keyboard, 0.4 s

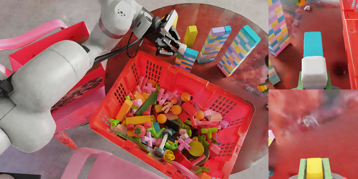R 478 788 319, -47 88 9, 36 29 -89, 23. L 146 703 431, 78 49 -38, -43 -1 -90, 24. Camera 878, -4 93 37, 100 4 0

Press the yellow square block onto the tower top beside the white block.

R> a7 r43 s11 i11 q12 l3 x23 L> x24
